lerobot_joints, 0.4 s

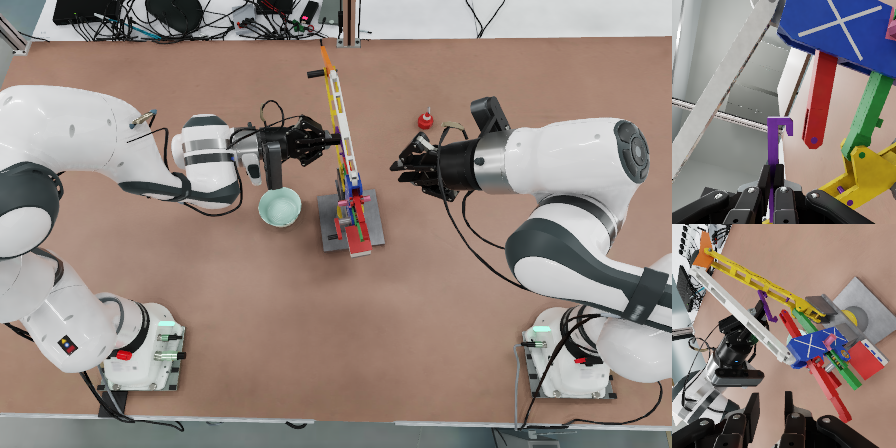R joints 45 -42 17 -153 27 156 78, 235 -86 429, 33 61 -72, -44 -57 -69, 26. L joints -45 7 8 -140 -128 121 -136, 412 39 269, 18 -97 -14, -34 7 -94, 8. Camera -124 9 1060, 38 3 -93, 2 -100 -3
{"right_j1.pos": 45.1, "right_j2.pos": -41.6, "right_j3.pos": 17.3, "right_j4.pos": -153.1, "right_j5.pos": 27.0, "right_j6.pos": 155.9, "right_j7.pos": 78.3, "right_grip.pos": 29, "left_j1.pos": -45.5, "left_j2.pos": 6.6, "left_j3.pos": 8.1, "left_j4.pos": -139.7, "left_j5.pos": -128.2, "left_j6.pos": 121.5, "left_j7.pos": -136.3, "left_grip.pos": 9}

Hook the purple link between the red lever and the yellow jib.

{"right_j1.pos": 45.1, "right_j2.pos": -41.6, "right_j3.pos": 17.3, "right_j4.pos": -153.1, "right_j5.pos": 27.0, "right_j6.pos": 155.9, "right_j7.pos": 78.3, "right_grip.pos": 29, "left_j1.pos": -45.7, "left_j2.pos": 8.1, "left_j3.pos": 7.8, "left_j4.pos": -138.5, "left_j5.pos": -126.8, "left_j6.pos": 121.6, "left_j7.pos": -136.6, "left_grip.pos": 0}
